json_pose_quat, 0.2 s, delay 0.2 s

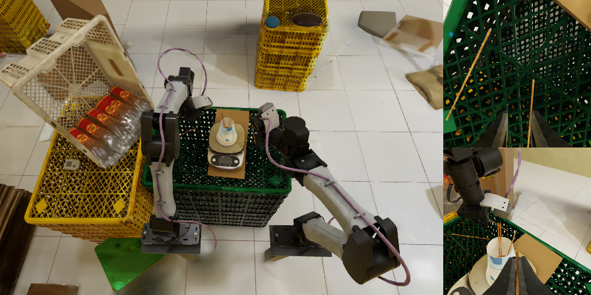R 325 -51 259, 76 58 -28, 62 -79 3, 1. L 462 185 72, 13 -6 -99, -85 -52 -8, 18. Camera -142 39 958, 46 2 -89, 2 -100 -1
{"right": {"position": [0.325, -0.051, 0.259], "rotation": [0.183, -0.754, -0.271, -0.570], "gripper": 0.001}, "left": {"position": [0.462, 0.185, 0.072], "rotation": [0.005, -0.869, 0.490, -0.073], "gripper": 0.018}}

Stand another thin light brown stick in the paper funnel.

{"right": {"position": [0.339, -0.046, 0.296], "rotation": [0.193, -0.724, -0.234, -0.620], "gripper": 0.000}, "left": {"position": [0.450, 0.188, 0.060], "rotation": [0.002, -0.864, 0.503, -0.013], "gripper": 0.019}}
